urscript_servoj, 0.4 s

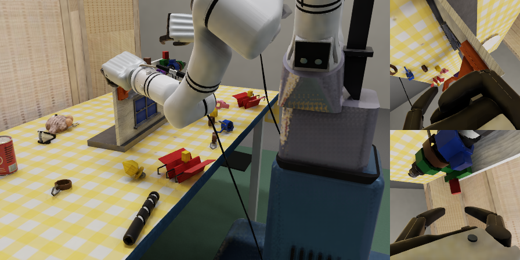R joints 85 -88 -16 -117 -31 110 -93, 462 -123 265, 74 -43 -51, 59 78 20, 29, tips -7 74 133, -6 126 140, -14 89 85, -32 88 81, -51 93 79. L joints -21 -88 -24 -85 102 58 -10, 419 144 197, 15 -84 -52, 84 -17 52, 49, tips 13 61 135, 15 130 142, 20 86 84, 37 87 77, 55 94 72. Camera -49 878 391, 36 -86 -35, -92 -39 0
servoj([1.4876, -1.5280, -0.2848, -2.0435, -0.5415, 1.9216, -1.6264]) # right
rq_move(184) # right
set_thumb([-0.007, 0.074, 0.133]) # right
set_index([-0.006, 0.126, 0.140]) # right
set_middle([-0.014, 0.089, 0.085]) # right
set_ring([-0.032, 0.088, 0.081]) # right
set_little([-0.051, 0.093, 0.079]) # right
servoj([-0.3670, -1.5365, -0.4199, -1.4780, 1.7750, 1.0206, -0.1826]) # left
rq_move(136) # left
set_thumb([0.013, 0.061, 0.135]) # left
set_index([0.015, 0.130, 0.142]) # left
set_middle([0.020, 0.086, 0.084]) # left
set_ring([0.037, 0.087, 0.077]) # left
set_little([0.055, 0.094, 0.072]) # left

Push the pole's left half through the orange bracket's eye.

rq_move(175) # right
servoj([-0.3611, -1.5122, -0.4129, -1.4808, 1.7796, 1.0307, -0.2075]) # left
rq_move(120) # left
set_thumb([0.013, 0.062, 0.135]) # left
set_little([0.056, 0.094, 0.073]) # left
